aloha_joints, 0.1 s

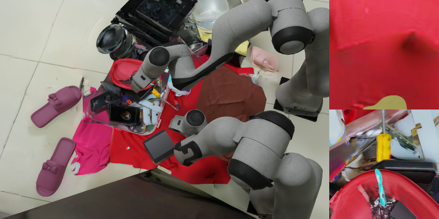R joints 5 30 14 -106 -28 144 -75, 651 -54 174, 24 -10 -97, 37 93 0, 24. L joints -7 26 -8 -146 27 171 -86, 398 95 14, 0 0 -100, 100 -1 0, 45. Camera 401 431 1376, 10 -29 -95, -94 -33 0
[-0.124, 0.460, -0.147, -2.552, 0.471, 2.990, -1.499, 0.58, 0.088, 0.529, 0.240, -1.845, -0.496, 2.517, -1.313, 0.31]

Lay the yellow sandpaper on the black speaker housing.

[-0.127, 0.463, -0.144, -2.550, 0.473, 2.993, -1.501, 0.52, 0.088, 0.529, 0.240, -1.845, -0.496, 2.517, -1.313, 0.33]
